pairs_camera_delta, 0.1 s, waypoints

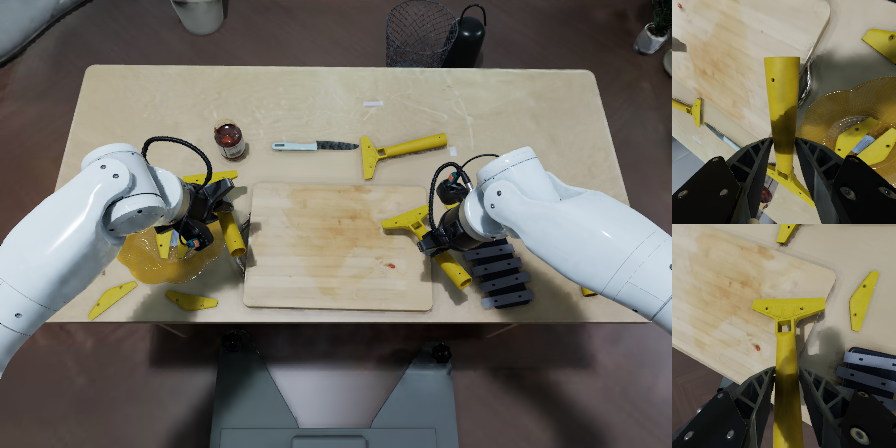R 177 43 803, -23 31 92, 89 -32 33, 25. L -206 -21 818, 25 10 96, -84 51 17, 24. Camera 851, 2 -38 -93

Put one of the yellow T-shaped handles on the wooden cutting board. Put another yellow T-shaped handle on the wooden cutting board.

R: position x=-39 y=+28 z=-10 rotation rx=+1.4 ry=-10.3 rz=-13.5 grip=-10 | L: position x=+32 y=+32 z=-6 rotation rx=+0.9 ry=+6.8 rz=+10.2 grip=-10
